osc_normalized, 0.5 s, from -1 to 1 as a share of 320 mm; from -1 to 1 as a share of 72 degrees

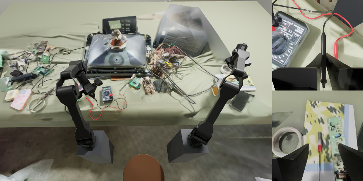R 435 -677 95, 8 -56 -83, -99 -11 -2, 50. L 287 321 48, -31 -26 -92, -63 78 -1, 5. Camera -199 40 874, 54 -1 -84, -2 -100 0

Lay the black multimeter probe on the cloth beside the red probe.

[0.000, 0.000, 0.000, 0.000, 0.000, 0.000, -0.17, -0.004, 0.000, -0.070, 0.000, 0.000, 0.000, 1.00]
